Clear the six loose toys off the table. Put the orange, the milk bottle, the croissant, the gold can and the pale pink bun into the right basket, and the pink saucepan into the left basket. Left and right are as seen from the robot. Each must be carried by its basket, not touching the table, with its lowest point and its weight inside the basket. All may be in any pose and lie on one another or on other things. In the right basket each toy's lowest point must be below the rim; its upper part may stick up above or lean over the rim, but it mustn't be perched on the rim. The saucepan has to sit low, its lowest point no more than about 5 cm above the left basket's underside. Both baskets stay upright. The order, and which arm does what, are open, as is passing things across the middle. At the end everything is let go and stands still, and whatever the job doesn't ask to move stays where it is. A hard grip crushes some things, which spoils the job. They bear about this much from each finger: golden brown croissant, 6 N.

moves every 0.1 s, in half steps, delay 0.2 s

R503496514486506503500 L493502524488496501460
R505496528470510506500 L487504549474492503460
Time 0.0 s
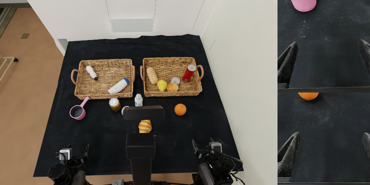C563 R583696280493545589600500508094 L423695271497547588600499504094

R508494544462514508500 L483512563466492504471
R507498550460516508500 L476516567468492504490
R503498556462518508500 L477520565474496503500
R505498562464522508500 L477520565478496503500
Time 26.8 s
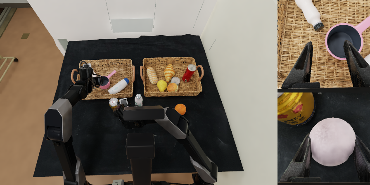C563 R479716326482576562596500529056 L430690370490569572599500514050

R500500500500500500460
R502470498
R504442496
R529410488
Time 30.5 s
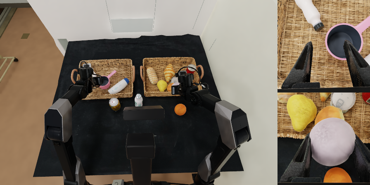C563 R557689356493576565600501509056 L430690370490569572599500514050

R558536541
R558540539500504498490
R554548531
R549550525
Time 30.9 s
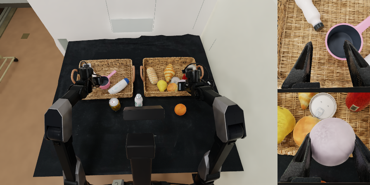C563 R569694364495576564600501507056 L430690370490569572599500514050

R533540514
R522540507496502498490
R514538505
R512538503
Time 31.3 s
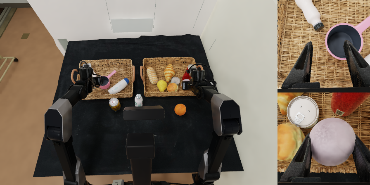C563 R576701368496576565600500505056 L430690370490569572599500514050

R510532501
R506524502
R504522500
R502520500
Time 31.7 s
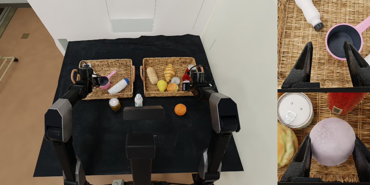C563 R578706369497576565600500505056 L430690370490569572599500514050

R502520498
R502520500
R502520500
R502514500
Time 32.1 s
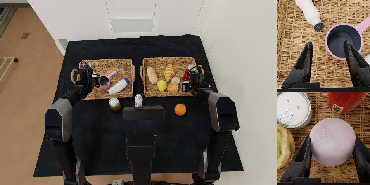C563 R578709370497576565600500505056 L430690370490569572599500514050

R502508498
R502504498
hold
hold
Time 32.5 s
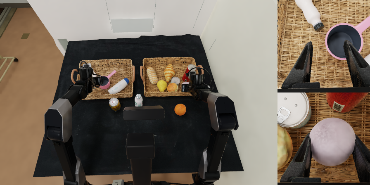C563 R579711370497577564600500505056 L430690370490569572599500514050

hold
R500500500500500500528
R500500500500500500528
R500500500500500500522
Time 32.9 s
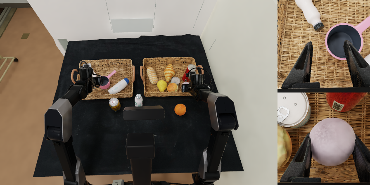C563 R579711369497577564600500505058 L430690370490569572599500514050

hold
hold
hold
R497474490
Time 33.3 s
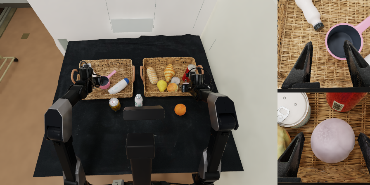C563 R579711369497577564600500505082 L430690370490569572599500514050

R493446480
R468418470508494500500
R446402467516490503500
R434418466516488503500
R437440471512488503500
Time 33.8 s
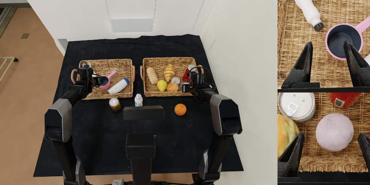C563 R578706366497577563600499506082 L430690370490569572599500514050

R437456475510488503500
R435462475510488503500
R433464476510488503500
R433464476510488503500
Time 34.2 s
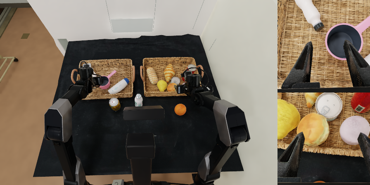C563 R564693360490571569599500515082 L430690370490569572599500514050

R431470478510488503500
R431472478510488503500
R431476478508488502500
R429476478508488504500
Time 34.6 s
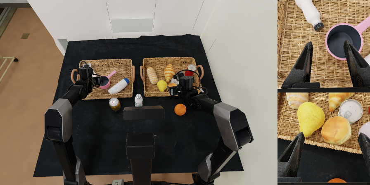C563 R551688356484567573598499522082 L430690370490569572599500514050

R429478480508488504500
R429484478506488502500
R427488480506488502500
R425490480506486502500
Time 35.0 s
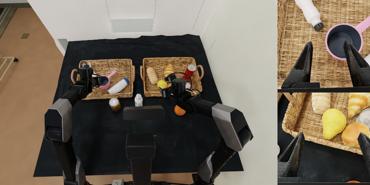C563 R538683352477562575596500529082 L430690370490569572599500514050

R425490482506488502500
R425490482506488504500
R425492482506488504500
R425494480506488502500
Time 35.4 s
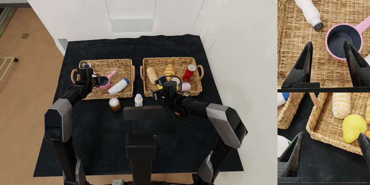C563 R524681348470558576593500537082 L430690370490569572599500514050

R425496480506488502500
R423500480506488502500
R425504480506488504500
R423506480506486504500
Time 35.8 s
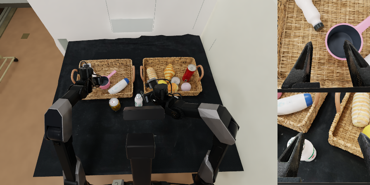C563 R510679345463554576590500544082 L430690370490569572599500514050

R425508480506488502500
R423508480508488504500
R423514478508488504500
R425520476506488504500
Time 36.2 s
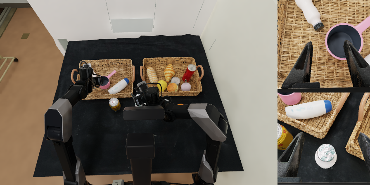C563 R496678342456548575586500551082 L430690370490569572599500514050

R425526474506488504500
R425528476506488504500
R427536474506488502500
R431540474506490502500
